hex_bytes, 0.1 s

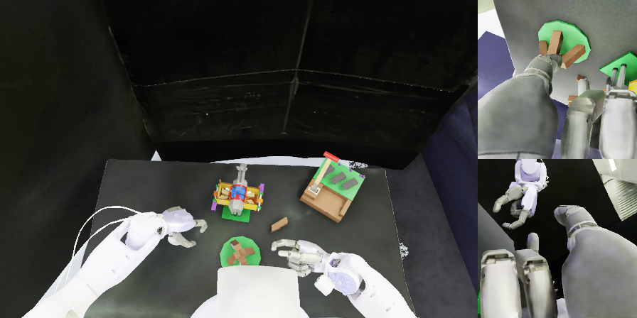R 128 1028 233, -94 -32 -11, 33 -83 -45, 38, tips -43 -79 196, -40 -124 195, -18 -81 94, 4 -77 91, 19 -89 78. L -134 1124 308, 30 94 -18, 51 0 86, 37, tips -45 78 196, -43 124 195, -19 77 97, 5 76 97, 19 85 80. Camera 1285, 1 88 48, 100 -1 0

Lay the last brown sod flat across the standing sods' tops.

80A7F27FB82585F7C5943800800800800800800800800800800800800800800800800800800800800800947800800800800800800800800800800800800800800800
